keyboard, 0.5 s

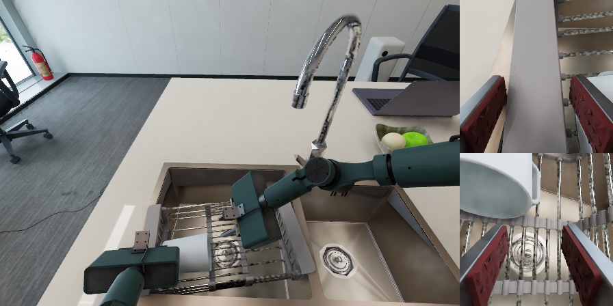R -13 505 287, -62 78 6, -17 -21 96, 33. L -194 512 239, -18 68 71, 98 13 12, 41. Base. Camera 528, 0 67 74, 100 0 0

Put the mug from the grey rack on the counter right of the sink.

R> a36 f29 s4 x1 L> x41
